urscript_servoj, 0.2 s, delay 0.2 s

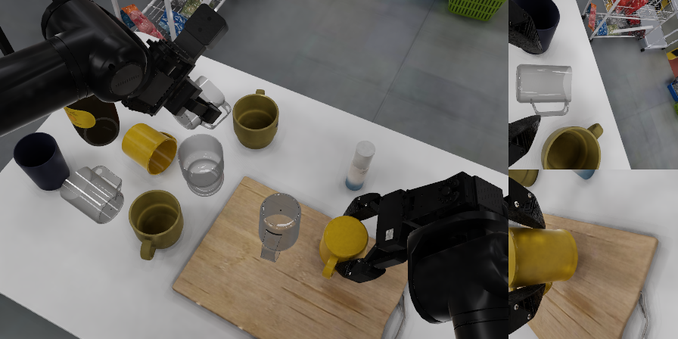R joints -49 -9 41 -62 -153 -12 -82, 525 11 71, -9 50 -86, -96 -28 -6, 71. L joints -73 43 -77 -65 78 52 20, 661 359 92, 56 12 -82, -20 -94 -27, 81. Camera 183 -15 837, 45 24 -86, 47 -88 0
servoj([-0.8607, -0.1615, 0.7124, -1.0879, -2.6657, -0.2014, -1.4383]) # right
rq_move(60) # right
servoj([-1.2775, 0.7572, -1.3409, -1.1362, 1.3606, 0.9042, 0.3429]) # left
rq_move(31) # left

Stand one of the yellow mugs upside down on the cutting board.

servoj([-0.8640, -0.1801, 0.7327, -1.0442, -2.7850, -0.2280, -1.4072]) # right
rq_move(173) # right
rq_move(32) # left
